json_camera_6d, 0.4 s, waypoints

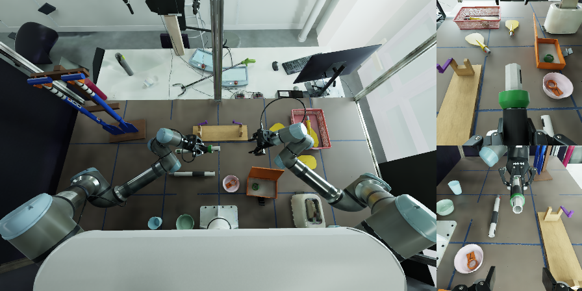R 189 7 1017, -63 25 73, -1 -95 32, 70. L -91 25 1086, 61 25 75, 0 95 -32, 37. Camera 1276, -1 -32 -95
{"right": {"position": [0.189, 0.007, 1.017], "rotation": [-0.776, -0.195, -0.600, -0.009, -0.948, 0.319], "gripper": 0.070}, "left": {"position": [-0.091, 0.025, 1.086], "rotation": [0.789, -0.191, -0.584, -0.004, 0.949, -0.316], "gripper": 0.037}}

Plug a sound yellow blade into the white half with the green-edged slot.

{"right": {"position": [0.365, 0.024, 1.045], "rotation": [-0.935, -0.118, -0.334, 0.005, -0.947, 0.321], "gripper": 0.070}, "left": {"position": [-0.087, 0.031, 1.092], "rotation": [0.860, -0.146, -0.489, -0.019, 0.949, -0.316], "gripper": 0.000}}
